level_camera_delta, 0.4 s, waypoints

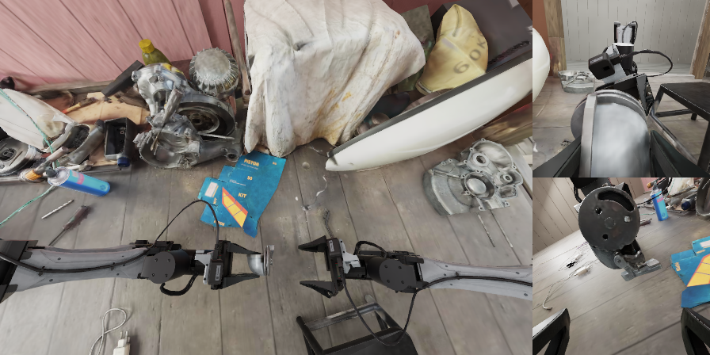R 92 514 -59, -100 9 3, 7 41 91, 86. L -36 462 -53, 100 -7 -2, -3 -5 -100, 45. Camera 713, -2 94 34, 100 2 0

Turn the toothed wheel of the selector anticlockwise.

R478473501499500506501 L497516497506501504455
